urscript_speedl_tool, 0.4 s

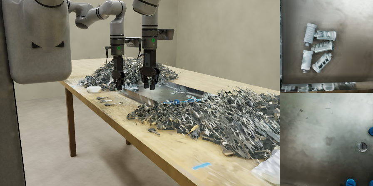R 37 221 983, 1 100 0, 67 0 -74, 26. L -91 258 1118, 0 100 1, 50 0 -86, 11. Camera 298, 0 25 97, 100 0 0

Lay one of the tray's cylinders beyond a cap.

speedl(in_tool([0.000, 0.000, 0.000, 0.00, 0.00, 0.00]), a=5) # right
rq_move(155) # right
speedl(in_tool([-0.001, 0.005, 0.045, -0.01, -0.01, 0.08]), a=5) # left
rq_move(255) # left
